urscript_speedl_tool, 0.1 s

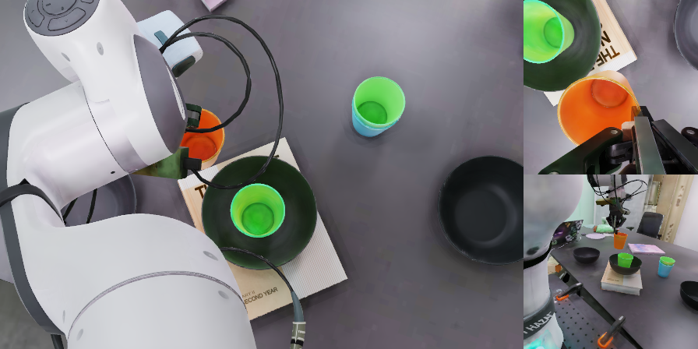R -128 852 250, 13 99 -3, -98 13 15, 3. Camera 1061, 0 98 22, 100 0 0

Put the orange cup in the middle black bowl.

speedl(in_tool([0.059, 0.110, -0.009, 0.01, 0.00, 0.04]), a=5)
rq_move(254)
